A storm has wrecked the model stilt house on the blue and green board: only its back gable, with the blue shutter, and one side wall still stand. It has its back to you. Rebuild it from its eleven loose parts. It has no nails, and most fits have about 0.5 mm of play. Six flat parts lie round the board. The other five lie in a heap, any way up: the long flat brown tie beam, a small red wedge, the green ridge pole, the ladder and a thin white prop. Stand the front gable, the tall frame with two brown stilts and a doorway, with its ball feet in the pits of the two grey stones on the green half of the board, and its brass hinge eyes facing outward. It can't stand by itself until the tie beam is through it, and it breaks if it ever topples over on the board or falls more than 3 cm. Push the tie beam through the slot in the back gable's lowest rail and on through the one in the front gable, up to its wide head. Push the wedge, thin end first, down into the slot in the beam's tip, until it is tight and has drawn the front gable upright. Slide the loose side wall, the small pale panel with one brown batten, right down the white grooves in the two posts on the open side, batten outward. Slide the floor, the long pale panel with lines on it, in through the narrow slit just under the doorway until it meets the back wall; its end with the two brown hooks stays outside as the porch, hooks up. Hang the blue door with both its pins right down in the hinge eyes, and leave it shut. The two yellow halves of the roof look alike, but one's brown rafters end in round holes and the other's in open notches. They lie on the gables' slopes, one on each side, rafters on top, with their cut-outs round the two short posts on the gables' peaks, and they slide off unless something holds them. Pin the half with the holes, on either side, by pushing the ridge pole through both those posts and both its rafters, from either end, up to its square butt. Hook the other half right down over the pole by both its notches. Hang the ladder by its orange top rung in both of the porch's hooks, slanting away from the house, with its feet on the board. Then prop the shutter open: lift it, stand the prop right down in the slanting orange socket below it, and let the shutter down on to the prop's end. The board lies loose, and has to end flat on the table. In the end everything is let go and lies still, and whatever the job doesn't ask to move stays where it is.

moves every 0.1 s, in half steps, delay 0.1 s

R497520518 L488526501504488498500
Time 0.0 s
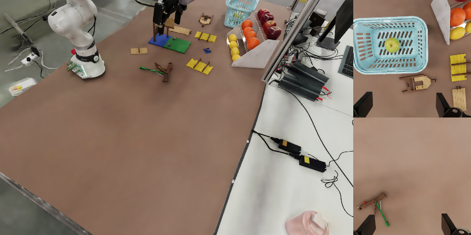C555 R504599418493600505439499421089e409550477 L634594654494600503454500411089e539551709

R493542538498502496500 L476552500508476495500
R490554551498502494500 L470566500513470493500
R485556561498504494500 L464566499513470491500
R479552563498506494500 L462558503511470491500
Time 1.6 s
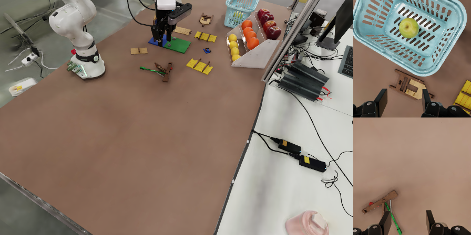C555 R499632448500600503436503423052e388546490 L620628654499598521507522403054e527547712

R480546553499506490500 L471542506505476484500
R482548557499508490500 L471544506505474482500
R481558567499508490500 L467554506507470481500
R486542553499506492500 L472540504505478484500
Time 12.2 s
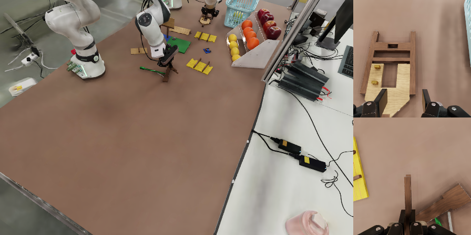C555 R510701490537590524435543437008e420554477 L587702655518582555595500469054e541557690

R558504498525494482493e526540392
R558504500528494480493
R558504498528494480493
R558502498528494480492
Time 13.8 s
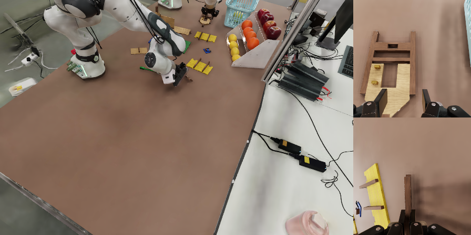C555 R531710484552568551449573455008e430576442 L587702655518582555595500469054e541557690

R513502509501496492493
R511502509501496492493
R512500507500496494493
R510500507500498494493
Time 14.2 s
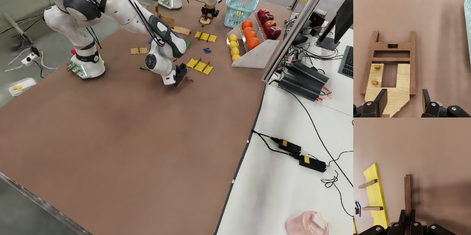C555 R531711484553568551450574454008e431577441 L587702655518582555595500469054e541557690

R508500507
R508500507
R508500507
R508500507
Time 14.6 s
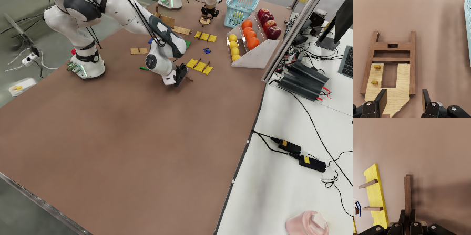C555 R532711484553568551450574454008e431577441 L587702655518582555595500469054e541557690

R506500506
R504500506
R502498504
hold
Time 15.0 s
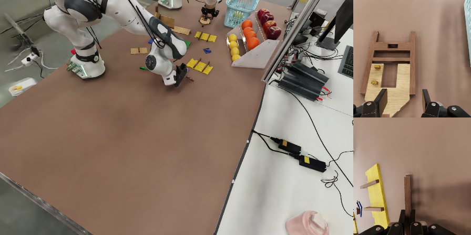C555 R532711485554566552452575454008e431578441 L587702655518582555595500469054e541557690

hold
hold
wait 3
R500498500500500500514
R500498500500500500510
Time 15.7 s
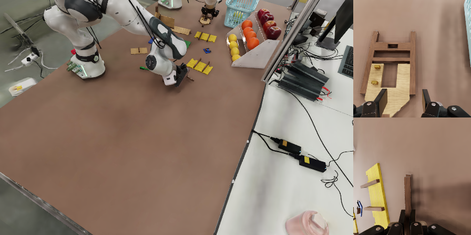C555 R533711485554566552452575454008e431578441 L587702655518582555595500469054e541557690

R500498500500500500510
hold
hold
hold
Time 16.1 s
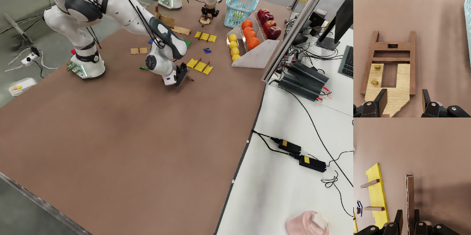C555 R532711485554566552452575454018e431578441 L587702655518582555595500469054e541557690

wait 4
R496498496
R493498491
R487498487
R483498485
R479494482
R475492480
R469480480
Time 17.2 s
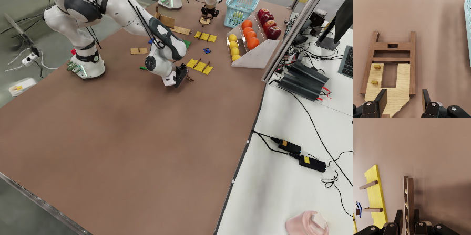C555 R532712484554566552451575455018e431578441 L587702655518582555595500469054e541557690

R466472477
R463454479
R463438481
R463430487496492502530
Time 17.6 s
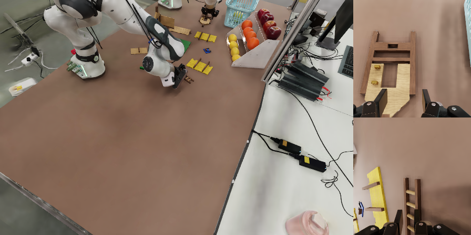C555 R530709480555565552453576455018e428575442 L587702655518582555595500469054e541557690

R460428493492488499530
R456444497484478495527
R452460496477470492517
R450474494473464488508
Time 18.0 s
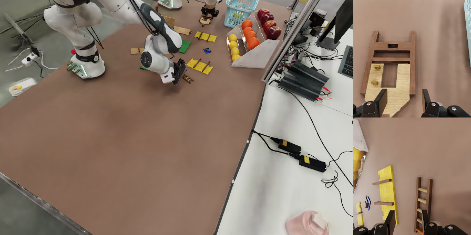C555 R529700479554565552459575448044e423567447 L587702655518582555595500469054e541557690

R450482494471462484500
R452486492471458482500
R453490490471458482500
R453492488471456482500
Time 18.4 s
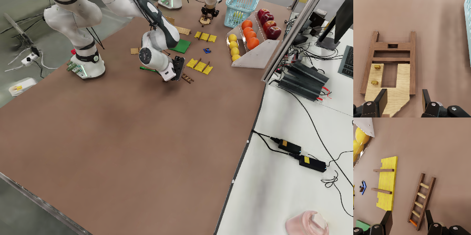C555 R525698478551568553476570432048e420563451 L587702655518582555595500469054e541557690

R455492491471456480500
R455492491473454480500
R455492491473454480500
R455494489473454480500e478478528
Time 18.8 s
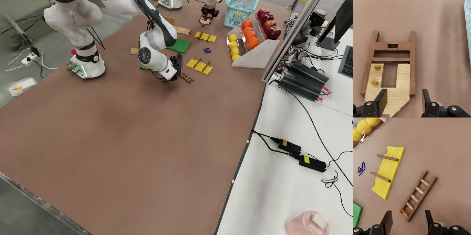C555 R521697476547570554499561421048e418561453 L587702655518582555595500469054e541557690

R455494489473454480500e480478529
R455496489471454480500
R455496487471454480500
R455498485473454480500
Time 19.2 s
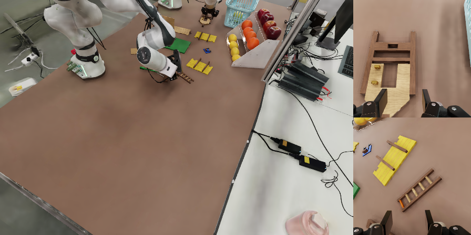C555 R517697475543572555523550416048e416559455 L587702655518582555595500469054e541557690

R453498484473454480500
R453500482475454480500
R453500484476452478500
R455500485476452478500
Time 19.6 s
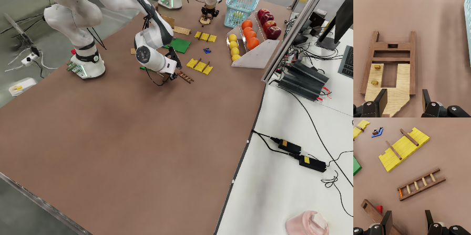C555 R513696473540574555546536419048e415558457 L587702655518582555595500469054e541557690

R455500485478452478500
R457500485477452480500
R457498487477452480500
R459498487478452478500
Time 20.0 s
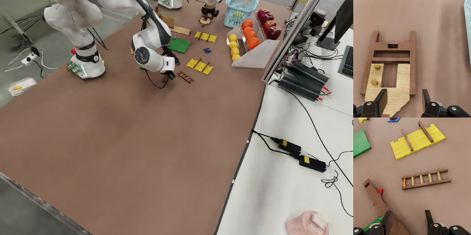C555 R509697471536575555567521429048e413557457 L587702655518582555595500469054e541557690

R457500487478452478500
R457500487480452478500
R457502489480450478500
R459502489480450478500
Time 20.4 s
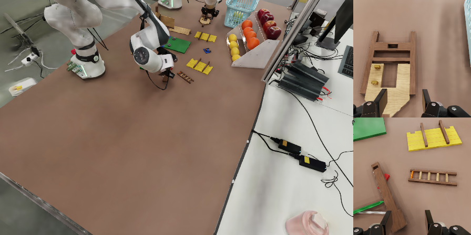C555 R506697469532577556583505445048e412556458 L587702655518582555595500469054e541557690

R461502489480450478500
R461502489482450479500
R461504489482450479500
R465508489487462485500
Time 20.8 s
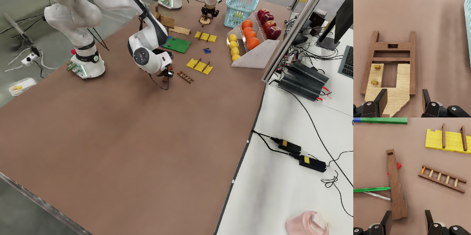C555 R501698468528578556594489469048e411556457 L587702655518582555595500469054e541557690

R469512492491474491500
R472514494494484494500
R476516496496488496500
R478520494496490496500
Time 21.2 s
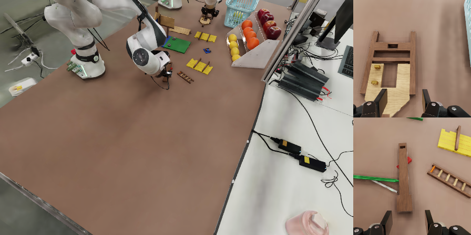C555 R498699467525579556596485478048e410556457 L587702655518582555595500469054e541557690

R481522493496490498500
R487520491496492498500
R491516491496494498500
R495512492e490510475
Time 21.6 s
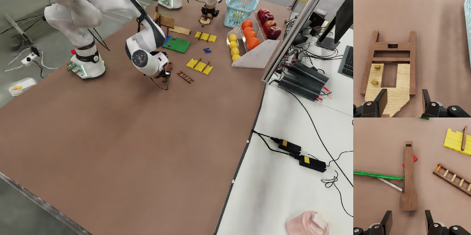C555 R497701467524579556597484481048e410557456 L587702655518582555595500469054e541557690

R497510492e490508477
R497508492
R499508492
R500506496
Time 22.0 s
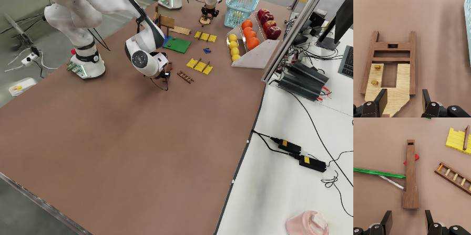C555 R496702466524579556597483483048e409557454 L587702655518582555595500469054e541557690

R500504498
hold
hold
hold
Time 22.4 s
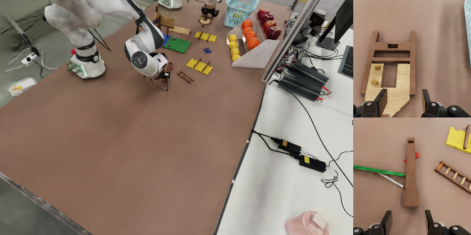C555 R496702466524579556597482483048e409558452 L587702655518582555595500469054e541557691

hold
hold
L505508518494500504500
L509518535486500505500
L514528553477500506500
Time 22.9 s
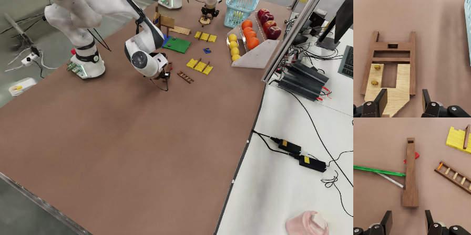C555 R496702466524579556597482483048e409558452 L587703655517582554595500470054e541557691

L517528565475500508500
L515518563477502506500
L510514549482504505500
L504512532486506501500
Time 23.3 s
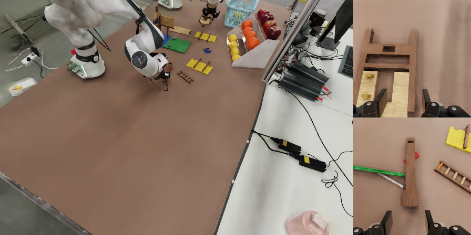C555 R496702466524580556597483483048e409558452 L590709663512588547596501472054e543556695

L499512520488506501500
L497512514490506501500
L499504510492504499500
L501506508494504500500e488496497
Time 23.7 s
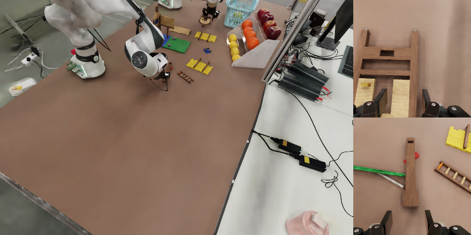C555 R496702466524580556597483483048e409558452 L590712666512590542596501472054e544556696

L502508504e490498493
L500506502
L496508498
L494512498
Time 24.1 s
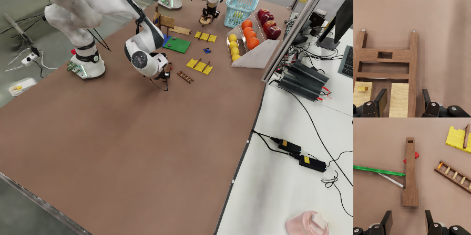C555 R496702466524580555597483483048e409558452 L591713667512590542596500471054e544556696

L496514498
L496514500
L498510500
L500506498
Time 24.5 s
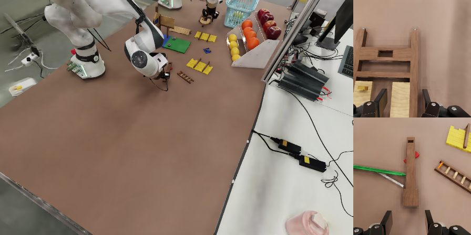C555 R496702466524580555597483483048e409558453 L590715668512590541596501471054e544557695

L500504498
L500502496
hold
hold
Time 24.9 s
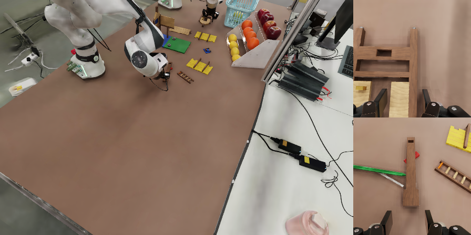C555 R496702466524580555597483483048e409558453 L591715667512591541595501470054e545557695

hold
hold
hold
L500498502500500500471
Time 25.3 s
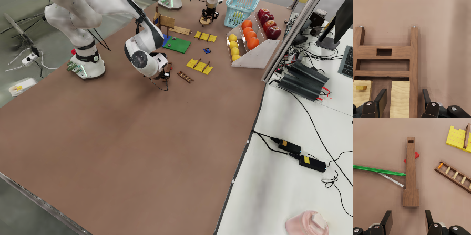C555 R496702466524580555597483483048e409558453 L590715667512591540595500470054e544557695

L500498500500500500471
L500498500500500500475
L500498500500500500485
L500498500500500500488
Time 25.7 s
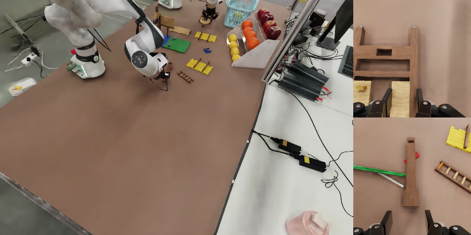C555 R496702466524580555597483483048e409558453 L590716667512591540595500470038e544557695

L500498500500500500488
L500498500500500500488
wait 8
L495470492502502502490
L489444483502504504490
L474422468505512518490
L463408457508520531490
L454410444509526541490
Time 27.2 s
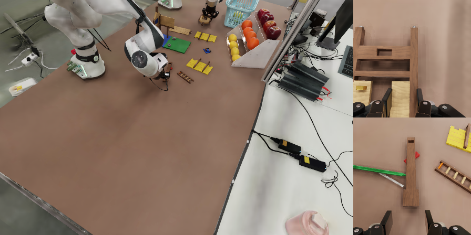C555 R496702466524580555597483483048e409558453 L588708663509591540594506466038e540555697

L453416436509530545490
L449428432508532549490
L445436428506532551490
L444444424504530550490
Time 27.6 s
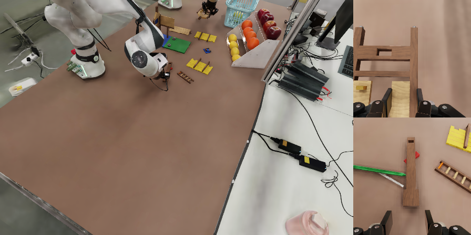C555 R496702466524580555597483483048e409558453 L581698655498591542586523454037e536552698

L444450422502530550490
L458468439501522540490
L459474437501522542490
L453476432501522544490
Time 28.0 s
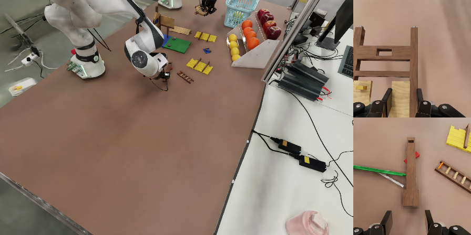C555 R496702466524580555597483483048e409558453 L574689645487589543573538443037e536553697

L460482441501518538490
L457478431499520540490
L451474426497522546490
L457478437497518540490
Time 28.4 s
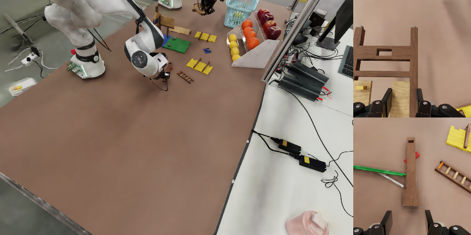C555 R496702466524580555597483483048e409558453 L569685638478587544560548435037e538555694

L455478430497518542490
L451476426495520546490
L459480435495516540490
L455480428493518542490
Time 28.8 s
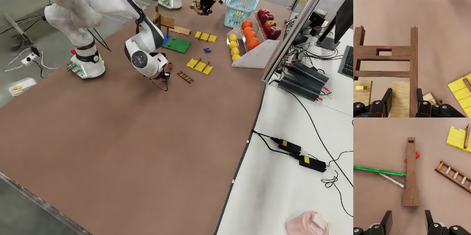C555 R496702466524580555597483483048e409558453 L562681630469584544545554429037e541557690

L451478424493520546490
L457480435493516542490
L455480426491516543490
L452478422488518547490
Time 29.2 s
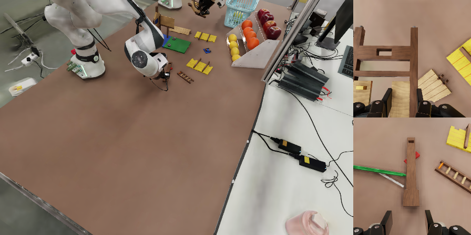C555 R496702466524580555597483483048e409558453 L556677620459580544527557423037e545562685

L459482435491514541490
L455480428489516543490
L452478422486516547490
L459482433489514541490
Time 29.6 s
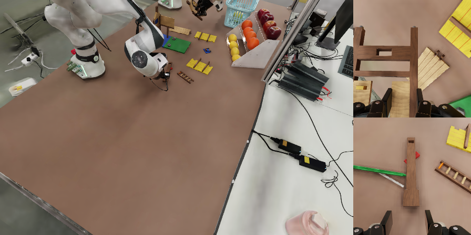C555 R496702466524580555597483483048e409558453 L550675613451576544514556418037e548566681

L457480429487514543490
L454480422484516547490
L461482433485512541490
L457484429483514543490e532568450
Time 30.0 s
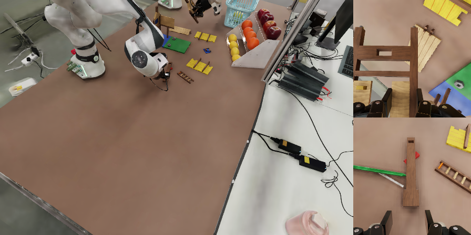C555 R496702466524580555597483483048e409558453 L543671602442570542497550414037e552572676

L451482424480514547490
L459484435485512541490
L453486428483512543490
L450488422481514545490
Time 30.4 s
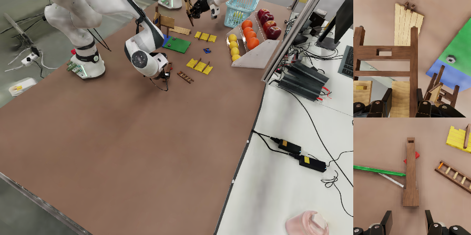C555 R496702466524580555597483483048e409558453 L537669595435564540486542410037e554577672

L459490433483512541490
L455492428481512543490
L452494422477512544490
L459494435481508539490
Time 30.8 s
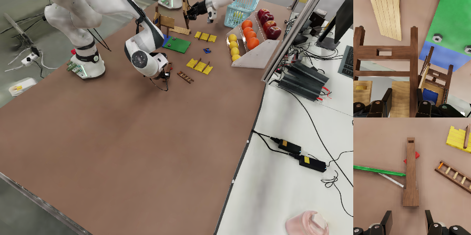C555 R496702466524580555597483483048e409558453 L529668585427557538474529408037e556586666

L455498430479508541490
L449502426477510544490
L459502437479508541490
L453516436481506537490
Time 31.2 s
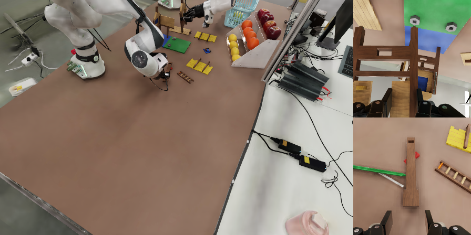C555 R496702466524580555597483483048e409558453 L523667577422550536467516407037e557594662

L450526438481506535490
L454526444484504531490
L457536457490502523490
L466542469495500518490
